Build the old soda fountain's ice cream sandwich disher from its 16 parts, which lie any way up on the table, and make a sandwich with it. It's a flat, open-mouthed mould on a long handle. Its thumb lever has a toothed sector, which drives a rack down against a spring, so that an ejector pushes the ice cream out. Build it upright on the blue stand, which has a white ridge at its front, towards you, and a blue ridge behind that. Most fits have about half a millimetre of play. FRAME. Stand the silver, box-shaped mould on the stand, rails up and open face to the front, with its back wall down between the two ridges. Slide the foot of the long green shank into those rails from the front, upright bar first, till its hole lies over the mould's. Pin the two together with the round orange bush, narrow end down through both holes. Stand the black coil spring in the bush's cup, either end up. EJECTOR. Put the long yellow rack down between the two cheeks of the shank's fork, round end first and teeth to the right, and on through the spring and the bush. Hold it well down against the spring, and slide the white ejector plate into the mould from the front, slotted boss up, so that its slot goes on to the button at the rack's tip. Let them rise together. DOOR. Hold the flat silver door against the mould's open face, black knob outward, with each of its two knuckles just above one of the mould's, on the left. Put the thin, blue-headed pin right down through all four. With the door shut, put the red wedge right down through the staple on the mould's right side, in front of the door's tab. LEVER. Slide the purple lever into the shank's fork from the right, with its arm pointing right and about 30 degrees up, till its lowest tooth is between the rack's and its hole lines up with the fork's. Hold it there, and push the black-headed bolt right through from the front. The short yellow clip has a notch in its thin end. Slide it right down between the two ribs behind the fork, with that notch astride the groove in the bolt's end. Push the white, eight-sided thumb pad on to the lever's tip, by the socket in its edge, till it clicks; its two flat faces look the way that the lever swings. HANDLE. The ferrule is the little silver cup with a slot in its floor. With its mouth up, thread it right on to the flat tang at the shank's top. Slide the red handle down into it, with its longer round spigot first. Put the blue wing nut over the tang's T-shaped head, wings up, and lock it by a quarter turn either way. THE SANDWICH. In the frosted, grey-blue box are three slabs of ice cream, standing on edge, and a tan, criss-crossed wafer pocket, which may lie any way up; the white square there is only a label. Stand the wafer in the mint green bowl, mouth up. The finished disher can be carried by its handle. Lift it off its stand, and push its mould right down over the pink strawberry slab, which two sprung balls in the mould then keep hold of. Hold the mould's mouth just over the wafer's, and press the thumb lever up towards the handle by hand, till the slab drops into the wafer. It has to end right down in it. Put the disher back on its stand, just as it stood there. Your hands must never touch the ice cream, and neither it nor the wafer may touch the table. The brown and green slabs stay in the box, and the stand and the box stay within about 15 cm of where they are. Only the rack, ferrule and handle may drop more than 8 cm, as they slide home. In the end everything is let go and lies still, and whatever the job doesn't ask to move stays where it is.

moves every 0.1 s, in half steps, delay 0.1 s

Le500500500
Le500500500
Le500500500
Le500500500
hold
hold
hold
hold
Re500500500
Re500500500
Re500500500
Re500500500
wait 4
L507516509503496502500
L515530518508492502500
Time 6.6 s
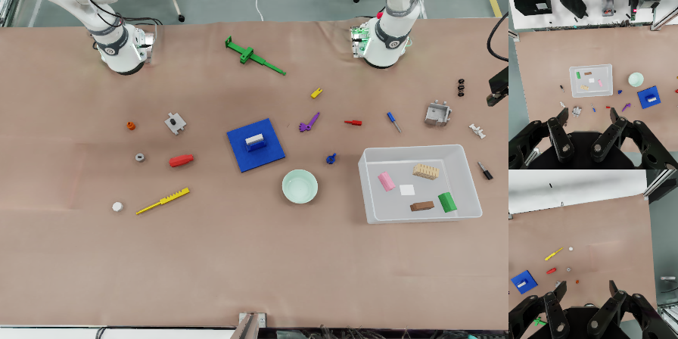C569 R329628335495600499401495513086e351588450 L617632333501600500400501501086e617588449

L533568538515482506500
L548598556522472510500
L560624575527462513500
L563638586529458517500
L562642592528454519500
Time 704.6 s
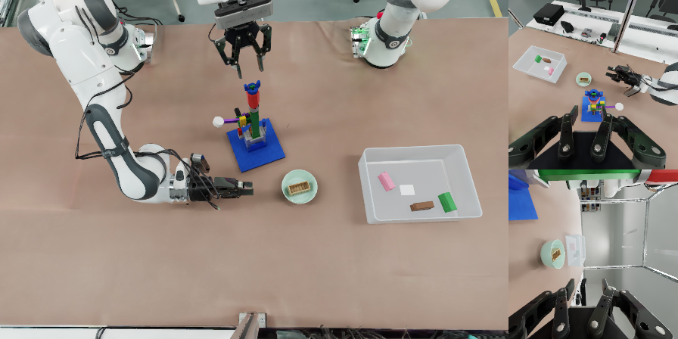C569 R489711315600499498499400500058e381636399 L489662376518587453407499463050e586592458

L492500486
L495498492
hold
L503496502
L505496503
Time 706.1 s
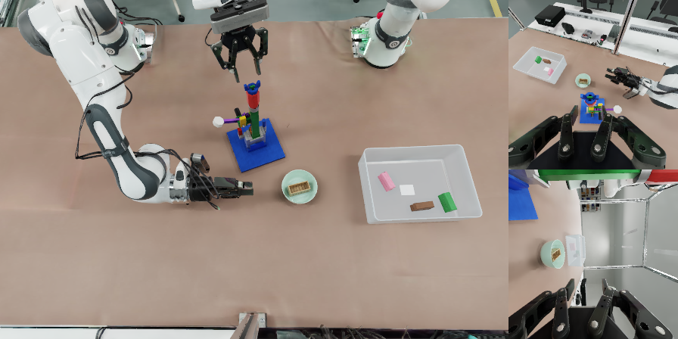C569 R489711315600499498499400500058e381636399 L488662374519586453408499462050e584594457

L502498504
L502498504
L502498504
L502498504
L502498504
L502498504
L502500504
L502500504
L502500504
L502500504
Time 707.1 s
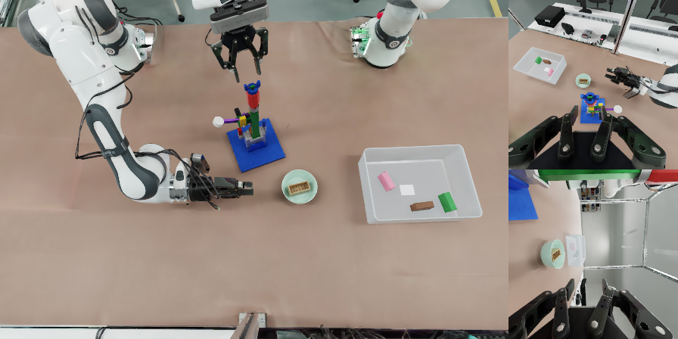C569 R489711315600499498499400500058e381636399 L488662374519586453407500462050e584594457

L502500504
L502500504
L502500504
L504504500
L504510498
L507518492
L506526490
L506536485
L506544482
L502546480
L501546479
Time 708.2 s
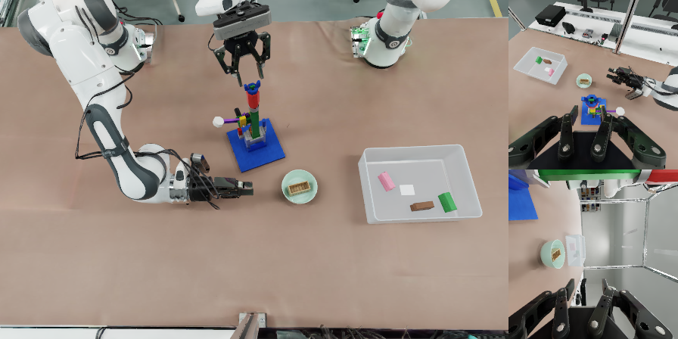C569 R489711315600499498499400500058e381636399 L490666372520586454408501462050e584594456

L499540481
L498536483
L496528486
L495524488
L494518490
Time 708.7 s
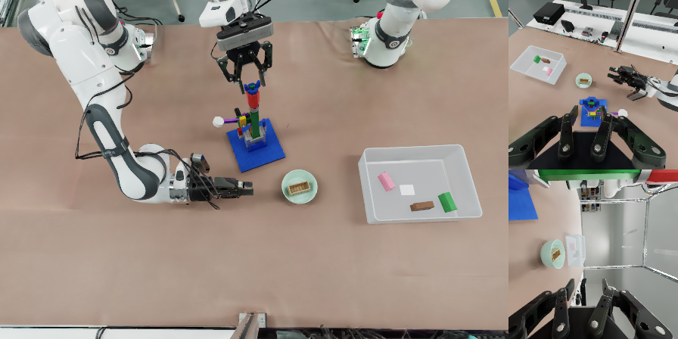C569 R489711315600499498499400500058e381636399 L491670370520587454407501462050e583594455

L494516490
L493516491
L493516491
L493516491
L493516491
L496514491
L498512492
L499508495
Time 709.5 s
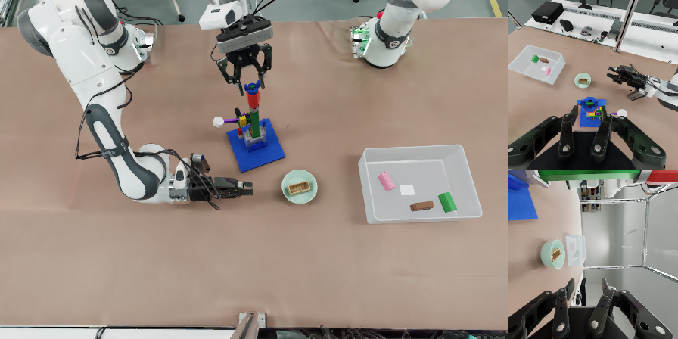C569 R489711315600499498499400500058e381636399 L490671369519587454407500463050e583594455

L499504497
hold
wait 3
L498502499499500502460
L498500499500498500460
L500500500500498500460
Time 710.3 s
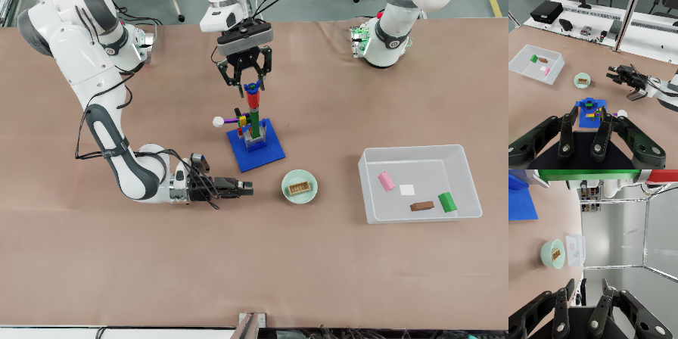C569 R489711315600499498499400500058e381636399 L490672369519587454407500463035e583594455

L499498502500498500465
L499500502500498500469
L499500502500498500469
L499500502500498500469
hold
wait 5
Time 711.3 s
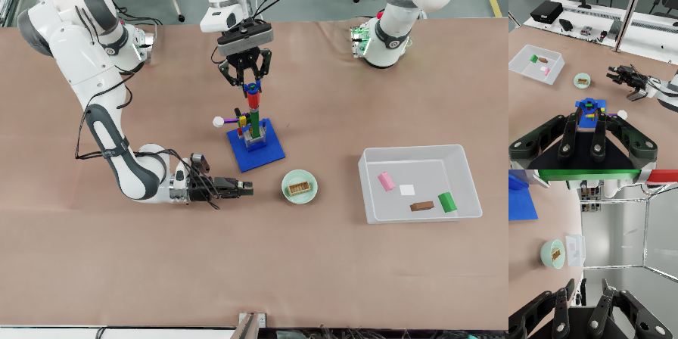C569 R489711315600499498499400500058e381636399 L490672369519587454407500463032e583594455

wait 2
L499492502
L499484502
L499470502
L499458502
L498444499
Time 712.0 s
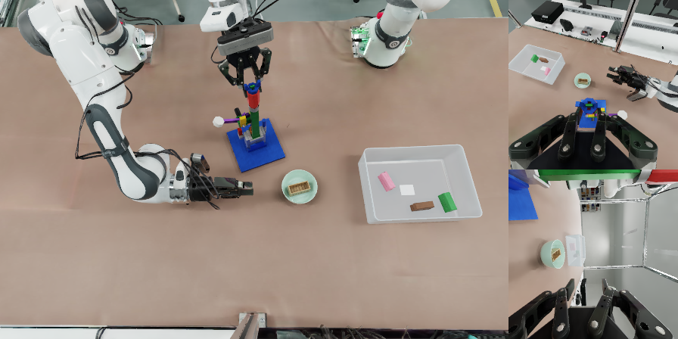C569 R489711315600499498499400500058e381636399 L490672369519586454407500462032e583594455

L498430499
L498420499
L498414499
L497418498
L496424495501506503490
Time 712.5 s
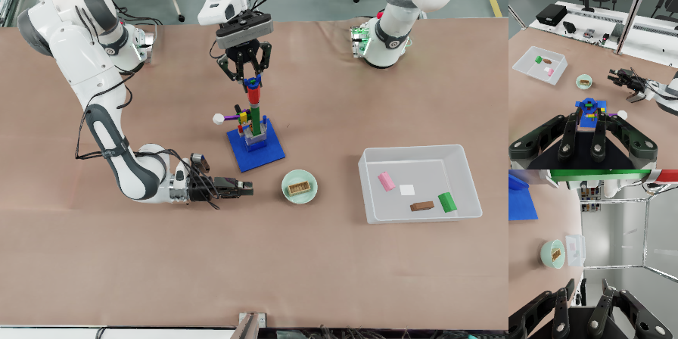C569 R489711315600499498499400500058e381636399 L491665369521586454408501460032e583594456

L497436498501506503490
L497444498501506503490
L498450499502506501490
L500454500502506501490
L497456501503506502490
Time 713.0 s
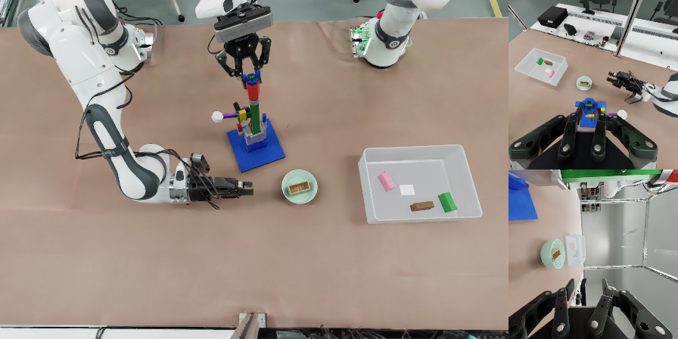C569 R489711315600499498499400500058e381636399 L490662369521586453408500460032e583594456

L497456501502508504490
L497458501502508504490
L497458501502506504490
L497458501502506504490
L497458501502506504490
L497458501502506504490
L497458501502506504490
L497458501502506504490
L499462502502506504490
L502470501
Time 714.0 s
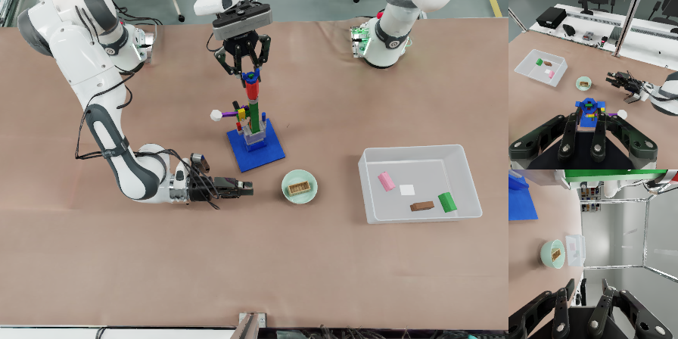C569 R489711315600499498499400500058e381636399 L489659369519586453408500462032e583594456

L503484502
L505494503
L503500502
L503502502
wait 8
L512498495500504500490
L519496491500508500490
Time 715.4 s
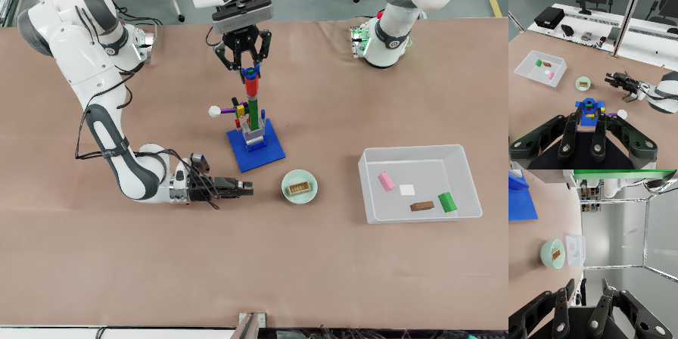C569 R489711315600499498499400500058e381636399 L490657369518587454407500463032e586593456

L547488479500522500490
L569482469499534502490
L607470456499548502490
L637460448496556502490
L666454447496562502490
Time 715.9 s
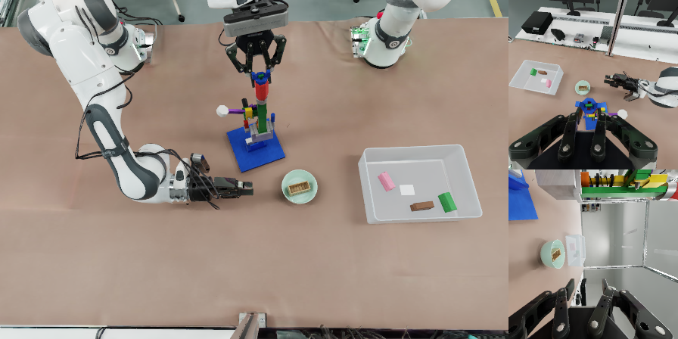C569 R489711315600499498499400500058e381636399 L501653361509588453401501483032e598590458

L678452449494566503490
L685454453494568503490
L680458458495568504490
L674462461495568504490
L663466464497568505490
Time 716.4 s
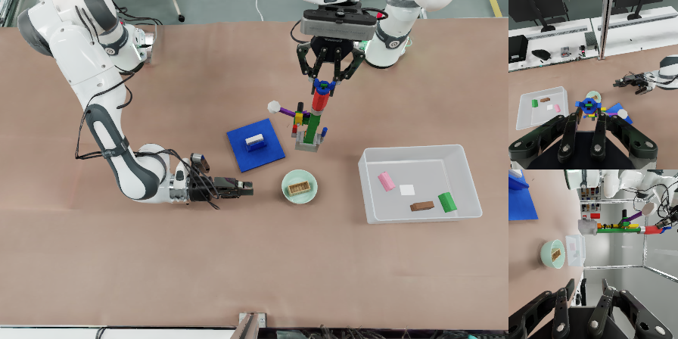C569 R489711315600499498499400500058e381636399 L538643347490588453403502524032e628587463

L652470462498570508490
L643474461498570511490
L632484457498572511490
L623492456498574511490
L602506460499572509490
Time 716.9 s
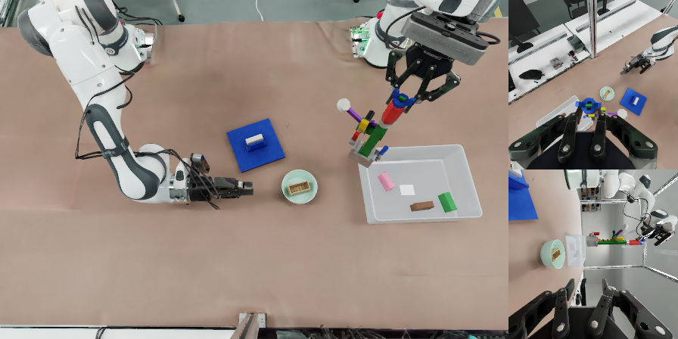C569 R489711315600499498499400500058e381636399 L574642337471588463423502564032e652594465

L585510457499572509490
L556516461499562509490
L532518461499556509490
L503520472499540509490
L485522477499530509490
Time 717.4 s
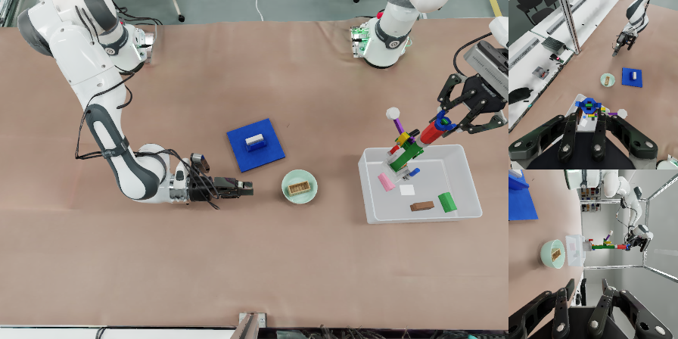C569 R489711315600499498499400500058e381636399 L594654330459588479453500588032e665603457

L472512488498516508490
L467504492498510508490
L469492493496504507490
L469486493495502509490
L469482493493500508490
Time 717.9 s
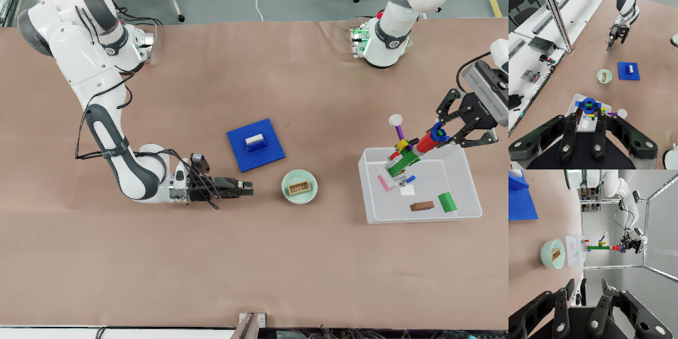C569 R489711315600499498499400500058e381636399 L594661329457589484460498592032e667605452

L469480493493500508490
L467478492493500508490
L470474492493500508490
L470474492493500508490
L471472490493500508490
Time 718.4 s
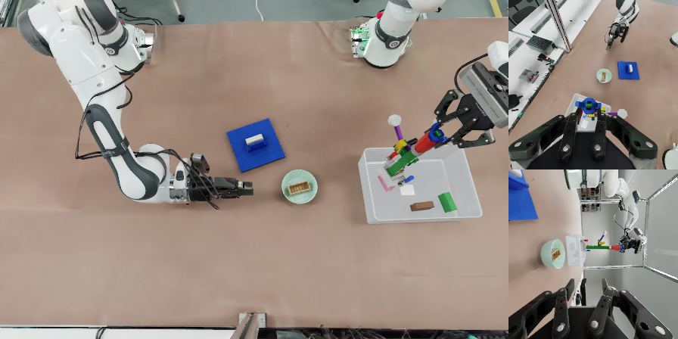C569 R489711315600499498499400500058e381636399 L594662329457589484460497592032e668605452

L471472490493500508490
L471472490493498508490
L471472490493498508490
L471472490493498508490
L470472492493498508490
L470472492493498508490
L472474493493500508490
L474476496496500507490
L478478498496500507490
L479478497497498505490
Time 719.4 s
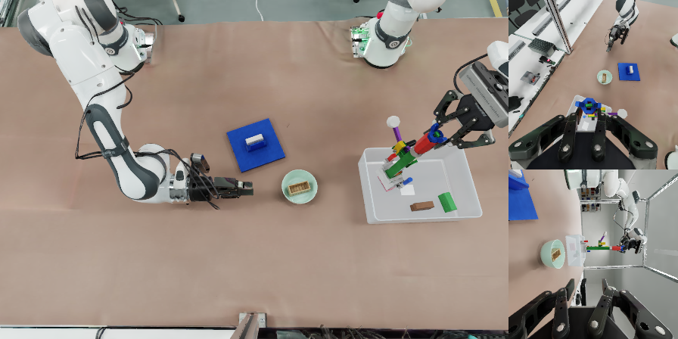C569 R489711315600499498499400500058e381636399 L593661328456588483461498592032e668606452

L479478497497498505490
L479478497497498505490
L479478497497498505490
L479478497497498505490
L479478497497498505490
L480480498
L487484499
L494492499
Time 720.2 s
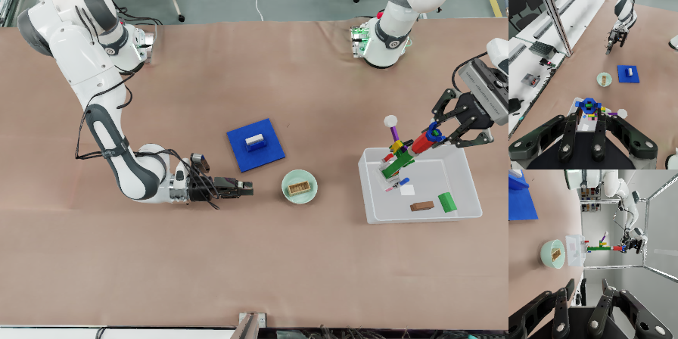C569 R489711315600499498499400500058e381636399 L591659328454587482461498592032e668606451

L501496498
hold
hold
hold
hold
L505502499
